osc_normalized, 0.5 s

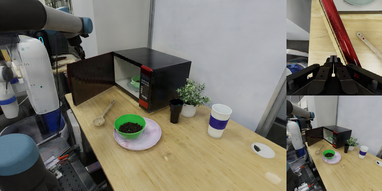R 456 533 278, 26 -2 -97, -8 -100 0, 1. Camera 60 -475 589, 59 65 -49, 74 -67 1

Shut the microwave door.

[0.417, -0.581, 0.004, 0.000, 0.000, 0.000, 1.00]
